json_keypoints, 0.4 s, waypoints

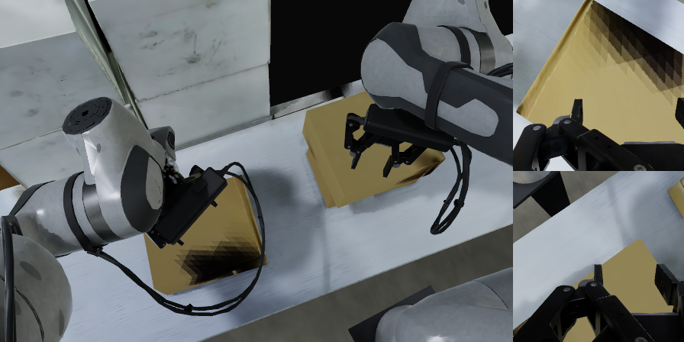R 296 -333 228, -22 26 -94, 66 75 6, 53. L 359 -13 156, -21 -22 -95, -40 91 -12, 88. Camera 68 5 951, 39 -19 -90, -43 -90 0
{"right": {"points": [322.4, -364.8, 340.5, 272.1, -360.8, 225.6, 320.3, -305.6, 229.9]}, "left": {"points": [384.6, 13.6, 270.5, 338.0, 36.0, 149.5, 380.9, -61.7, 162.8]}}

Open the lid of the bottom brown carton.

{"right": {"points": [294.0, -226.2, 338.3, 249.9, -267.2, 222.9, 289.1, -174.2, 219.1]}, "left": {"points": [347.0, 97.9, 273.7, 331.1, 145.6, 152.2, 339.6, 38.5, 156.6]}}
